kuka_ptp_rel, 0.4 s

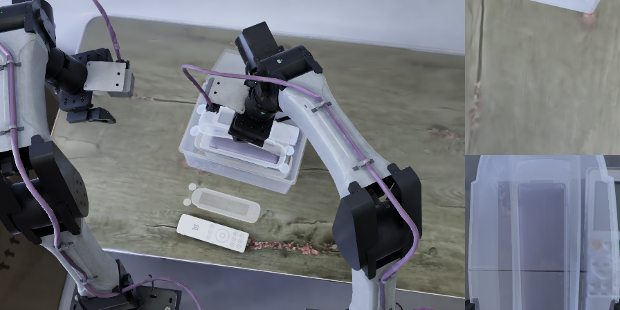R joints 32 118 108 -68 -13 -47, 353 41 165, 4 30 -95, 99 -16 -1, 60. L joints 21 110 105 -88 26 108, 352 291 210, 12 -42 -90, -99 -9 -9, 79. Camera -13 15 949, 36 5 -93, 13 -99 0

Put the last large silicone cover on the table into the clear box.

R: PTP_REL {A1 -0.06, A2 1.24, A3 -10.74, A4 11.72, A5 -0.01, A6 -0.06}
R: GRIP(43.6)
L: GRIP(79.8)
